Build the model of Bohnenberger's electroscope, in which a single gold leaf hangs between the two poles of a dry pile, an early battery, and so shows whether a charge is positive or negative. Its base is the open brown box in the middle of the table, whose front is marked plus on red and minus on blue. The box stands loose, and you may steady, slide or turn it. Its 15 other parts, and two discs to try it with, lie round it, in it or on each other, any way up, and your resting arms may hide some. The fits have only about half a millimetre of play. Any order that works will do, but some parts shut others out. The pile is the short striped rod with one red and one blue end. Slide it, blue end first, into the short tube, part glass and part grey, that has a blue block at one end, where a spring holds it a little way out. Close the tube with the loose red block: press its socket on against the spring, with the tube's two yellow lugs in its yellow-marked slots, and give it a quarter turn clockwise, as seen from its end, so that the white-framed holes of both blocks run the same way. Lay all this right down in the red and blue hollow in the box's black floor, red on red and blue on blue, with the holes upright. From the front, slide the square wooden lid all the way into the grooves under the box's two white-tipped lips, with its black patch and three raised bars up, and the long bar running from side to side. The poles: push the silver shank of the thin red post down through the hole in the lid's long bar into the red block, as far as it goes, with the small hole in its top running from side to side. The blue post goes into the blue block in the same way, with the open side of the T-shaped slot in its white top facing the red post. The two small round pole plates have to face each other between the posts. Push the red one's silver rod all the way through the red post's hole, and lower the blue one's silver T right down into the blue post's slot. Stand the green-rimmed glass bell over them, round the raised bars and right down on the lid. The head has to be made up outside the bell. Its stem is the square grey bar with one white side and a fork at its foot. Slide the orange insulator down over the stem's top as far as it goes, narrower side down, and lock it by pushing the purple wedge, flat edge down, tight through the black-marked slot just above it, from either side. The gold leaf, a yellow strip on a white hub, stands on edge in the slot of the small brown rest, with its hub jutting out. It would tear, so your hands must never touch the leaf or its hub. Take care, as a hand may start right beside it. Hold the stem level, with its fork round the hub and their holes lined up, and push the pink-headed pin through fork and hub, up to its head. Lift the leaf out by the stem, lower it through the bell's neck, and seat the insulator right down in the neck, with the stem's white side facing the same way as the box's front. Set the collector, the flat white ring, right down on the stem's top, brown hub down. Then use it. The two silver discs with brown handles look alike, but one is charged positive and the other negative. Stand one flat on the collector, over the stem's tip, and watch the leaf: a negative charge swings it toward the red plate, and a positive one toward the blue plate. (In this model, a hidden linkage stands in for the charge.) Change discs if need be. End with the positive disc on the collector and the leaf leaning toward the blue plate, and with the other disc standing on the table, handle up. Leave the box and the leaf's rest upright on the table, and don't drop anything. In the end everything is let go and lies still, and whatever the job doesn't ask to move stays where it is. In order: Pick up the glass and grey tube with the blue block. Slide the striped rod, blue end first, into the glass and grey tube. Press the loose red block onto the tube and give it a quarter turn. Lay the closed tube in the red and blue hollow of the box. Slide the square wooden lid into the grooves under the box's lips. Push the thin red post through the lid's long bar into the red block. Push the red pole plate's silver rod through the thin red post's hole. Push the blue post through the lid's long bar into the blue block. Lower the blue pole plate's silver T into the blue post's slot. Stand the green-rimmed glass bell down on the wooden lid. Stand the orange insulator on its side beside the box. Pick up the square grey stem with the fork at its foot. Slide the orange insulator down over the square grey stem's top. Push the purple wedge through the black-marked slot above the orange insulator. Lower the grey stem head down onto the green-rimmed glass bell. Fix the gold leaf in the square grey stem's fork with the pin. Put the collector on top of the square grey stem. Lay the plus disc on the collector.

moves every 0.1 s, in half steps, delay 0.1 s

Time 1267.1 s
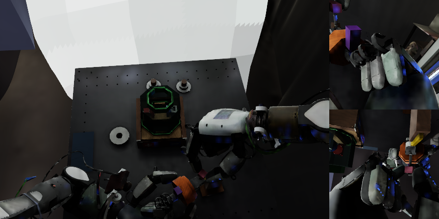C560 R517639294440532427572482433012 L506651287584516552553502415055

R498508500
R498508500
R500508500
R500504500
hold
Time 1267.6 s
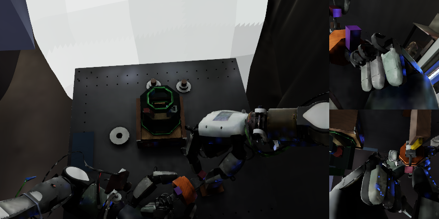C560 R517641294439532427572482433012 L506652287584516552553503415055

hold
hold
R500504500
R500506500 L500498500
R500506500
R500506500
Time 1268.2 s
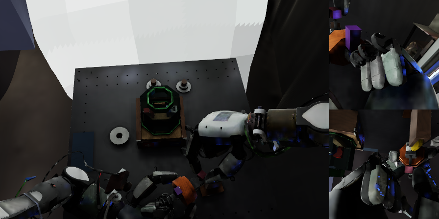C560 R517642294439532427572482433012 L506652287584516552553503415055

R500506500
R500506500
R500506500
R500508500
R500508498
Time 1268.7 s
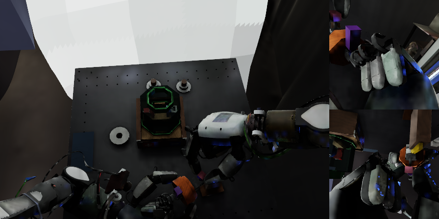C560 R517643294440532427572482433012 L506652287584516552553503415055

R500506498
R500504500
hold
hold
hold
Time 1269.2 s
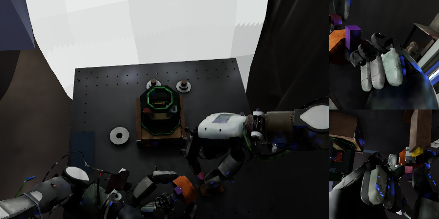C560 R517644294439532427571482432012 L506652287583516553553503415055

hold
R500502500
R498504500
R500506500
R500508498
R500506498
hold
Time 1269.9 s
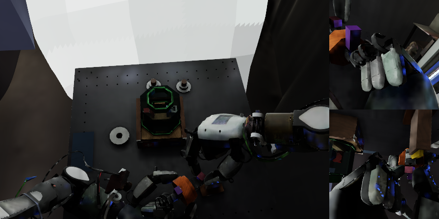C560 R517645294439532427572482433012 L506652287583516553553503415055

hold
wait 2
R498502500
R498504500
R500506500
R500506498
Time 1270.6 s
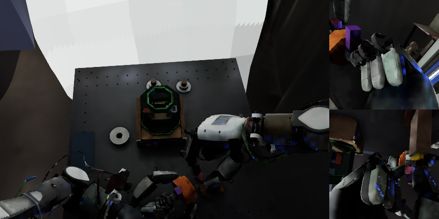C560 R517646294440532427572482433012 L506652287583517552553503415055

R500508498
R498508498
R498506500
hold
hold
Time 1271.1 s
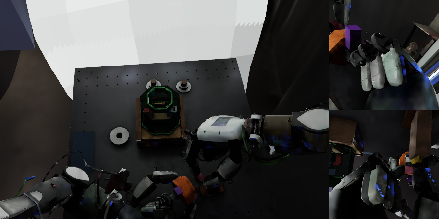C560 R517647294439532427571482432012 L506652287584517552553503415055

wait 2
R500500500502500500514
R500498500500500500508
R500498500500502500513
R502500500502500500511
R500498500500500500509
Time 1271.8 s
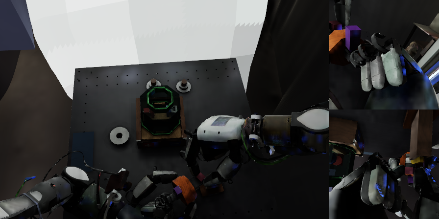C560 R517647294439532428571482432016 L506651287583516553553503415055

R500496500498500500507
R502496502500500500506
R500496502500500502506
R500496500500500502505
R500494500500502502506
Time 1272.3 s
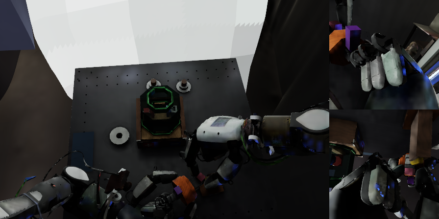C560 R517647294439533427571482432019 L506651287583516553553503415055

R502494500500502500506
R502478502500502500507
R504462504500500500506
R507450511502500504508
R511446517504498506507
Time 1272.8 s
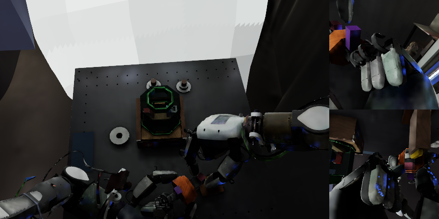C560 R517643294439532427571482432022 L506651287583516553553503415055

R522442530501498512509
R529440544501496518508
R525460538501500514507
R525462542501502514508 L500494500
R525452544499498520508 L500488500
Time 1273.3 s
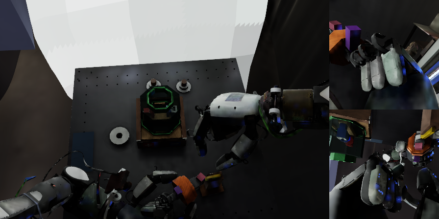C560 R521633301439527426575489434026 L506651287583516553553503415055

R517462535499498516507 L500488500
R517464543499498516508 L498488502
R514458549498494522507 L498486502
R509468541499498518506 L498488502
R509474541501498516508 L498482502
